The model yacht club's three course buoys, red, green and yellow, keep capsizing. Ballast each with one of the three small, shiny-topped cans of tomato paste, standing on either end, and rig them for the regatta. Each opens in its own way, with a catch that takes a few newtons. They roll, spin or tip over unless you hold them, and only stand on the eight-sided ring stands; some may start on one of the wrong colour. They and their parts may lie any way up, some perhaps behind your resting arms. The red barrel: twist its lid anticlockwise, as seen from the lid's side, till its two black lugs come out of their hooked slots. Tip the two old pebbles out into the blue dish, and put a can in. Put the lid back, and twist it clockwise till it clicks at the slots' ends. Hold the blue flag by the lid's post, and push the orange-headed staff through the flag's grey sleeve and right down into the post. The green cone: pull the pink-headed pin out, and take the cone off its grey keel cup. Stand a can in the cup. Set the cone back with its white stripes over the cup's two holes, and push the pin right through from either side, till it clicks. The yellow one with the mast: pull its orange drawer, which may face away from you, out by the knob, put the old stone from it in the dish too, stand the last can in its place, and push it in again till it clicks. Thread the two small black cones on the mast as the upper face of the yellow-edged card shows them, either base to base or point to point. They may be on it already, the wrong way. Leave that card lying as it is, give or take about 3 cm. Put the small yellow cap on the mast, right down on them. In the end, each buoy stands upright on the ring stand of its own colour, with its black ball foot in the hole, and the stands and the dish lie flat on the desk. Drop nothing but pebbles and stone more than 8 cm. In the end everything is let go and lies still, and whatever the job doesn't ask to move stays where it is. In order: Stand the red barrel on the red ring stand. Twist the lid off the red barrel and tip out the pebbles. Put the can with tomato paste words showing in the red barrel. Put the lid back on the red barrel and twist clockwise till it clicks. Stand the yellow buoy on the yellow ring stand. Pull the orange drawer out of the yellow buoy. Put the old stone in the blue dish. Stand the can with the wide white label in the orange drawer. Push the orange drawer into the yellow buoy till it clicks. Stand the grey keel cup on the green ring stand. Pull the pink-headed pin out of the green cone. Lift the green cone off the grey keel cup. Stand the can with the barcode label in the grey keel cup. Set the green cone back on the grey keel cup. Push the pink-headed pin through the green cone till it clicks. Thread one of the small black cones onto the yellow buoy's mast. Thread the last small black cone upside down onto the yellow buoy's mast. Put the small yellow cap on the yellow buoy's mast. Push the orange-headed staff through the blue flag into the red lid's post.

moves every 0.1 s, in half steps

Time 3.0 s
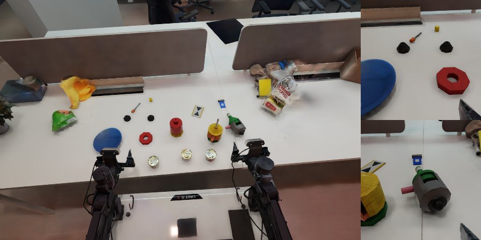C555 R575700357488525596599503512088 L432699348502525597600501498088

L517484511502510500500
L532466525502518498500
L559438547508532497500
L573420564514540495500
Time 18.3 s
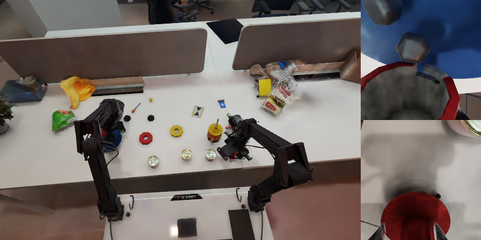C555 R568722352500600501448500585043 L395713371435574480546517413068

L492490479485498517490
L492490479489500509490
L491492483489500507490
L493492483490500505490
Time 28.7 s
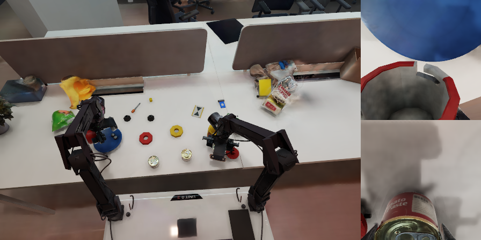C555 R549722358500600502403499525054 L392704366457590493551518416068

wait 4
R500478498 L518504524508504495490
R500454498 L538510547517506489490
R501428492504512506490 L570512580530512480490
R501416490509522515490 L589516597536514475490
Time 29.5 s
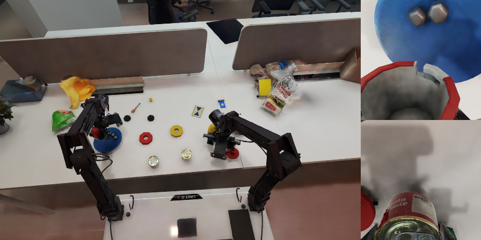C555 R549714357498600504404497529054 L401706376464593507547524415068

R490396499512540527490 L606512605539518469490
R479378514517552535490 L614508605539518467490
R454384551517556537490 L621498598537520467490
R438402575513552537490 L625492594537522465490
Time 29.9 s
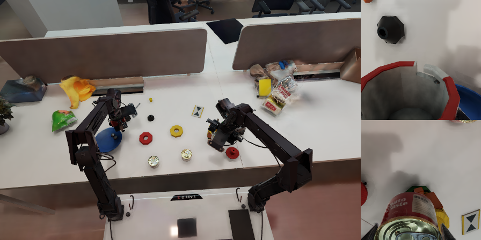C555 R544694363481597517419475553054 L422707393485594531542535416068

R426418594509548539490 L632484585535524465490
R422418598509544541490 L634478579533526462490
R420414600507542543490 L641472567531528462490
R420412600507542545490 L644466559531528460490
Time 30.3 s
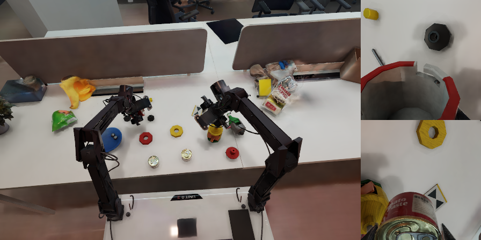C555 R530681381466590529444456570054 L446703406511587549536542417068

R425414590504538546490 L647460548529530460490
R427416585502536546490 L649454542527532460490
R441430564501526538490 L650448528525534460490
R456444549501520532490 L651444518525536460490
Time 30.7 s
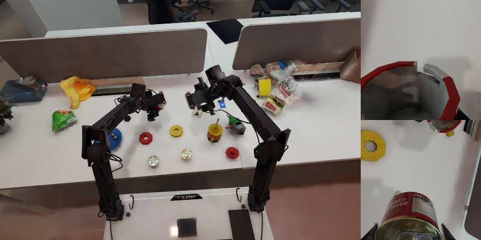C555 R520670395455581537468446578054 L469698411536575555531547417068

R474464524502510520490 L650438504525538460490
R485474511503504512490 L649434496523540460490
R492480505504502506490 L640434483521540462490
R494482504504500506490 L630436474519540463490
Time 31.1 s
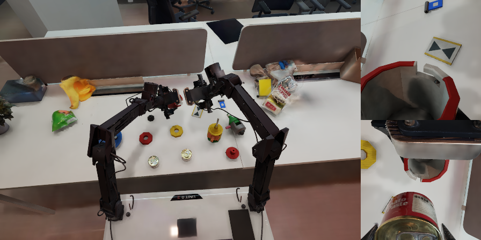C555 R517668397452578539475445580054 L498687409566555551521552417068

R494484504504500504490 L600446476516532471490
R494484504504500504490 L574456480514524477490
R496486504 L539472491509514485490
R496490502 L518482497505508490490
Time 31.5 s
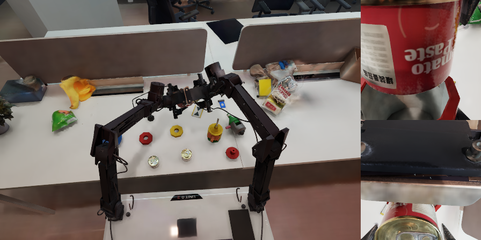C555 R517666398451577540476444579054 L509682406577545546517555418068

R498494502 L508492501502504494490
R498496502 L506494500
L506492500
L506492500
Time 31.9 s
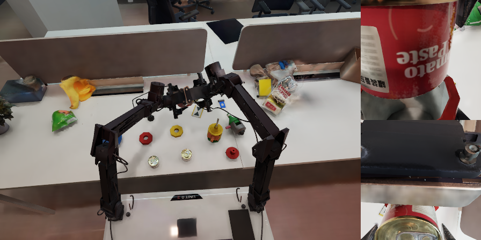C555 R517666398450577540476444579054 L510681406578544545517555418068

L504494500
L502496500
hold
hold
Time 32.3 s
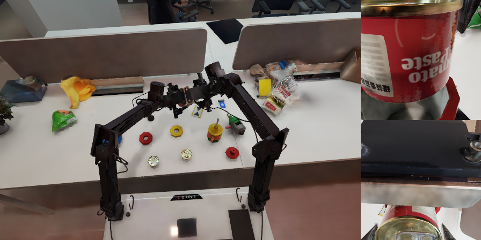C555 R517666398450577540476443579054 L510681406579543545517555418068

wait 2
R498502502500498502490
R494504504
R492506503500496502490
R494510506
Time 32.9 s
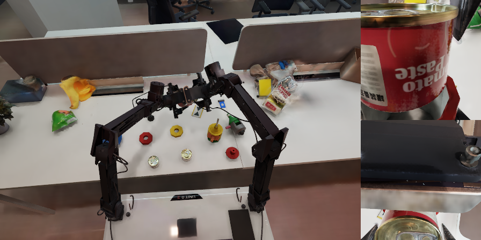C555 R515666398449576540476443579054 L510681406579542545517555418068

R496508504
R498504502
R496506502
R494510504
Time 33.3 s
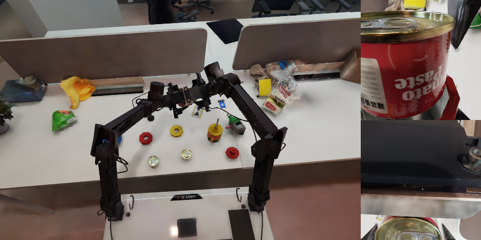C555 R515667399448576540476443579054 L510681406579542545517555418068

R494510504
R494516504
R494518506
R496516506
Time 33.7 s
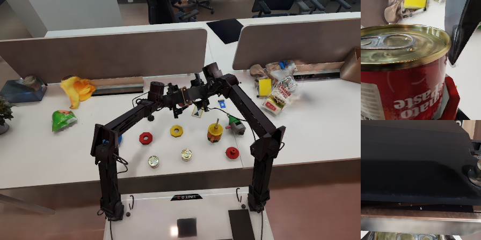C555 R513668400448576539476443578054 L510681406579542545517555418068

R496516506
R496516506
R496514504
R496514504
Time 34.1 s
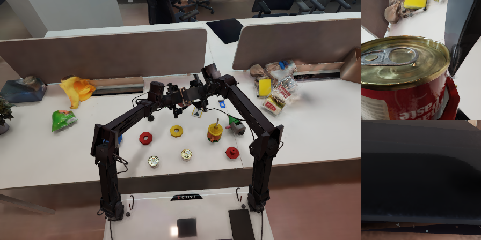C555 R512670401448576539476443578054 L510681406579542545517555418068

R496516506
R496514506
R498512504
R500508502
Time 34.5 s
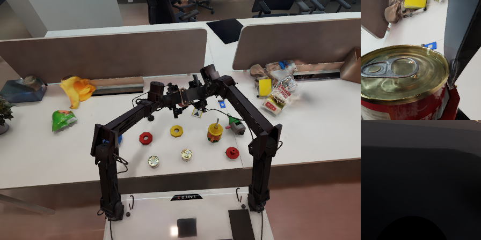C555 R512671401448576539476443578054 L510681406579542545517555418068

R502506500
R502506500
R502506500
R502504500
hold
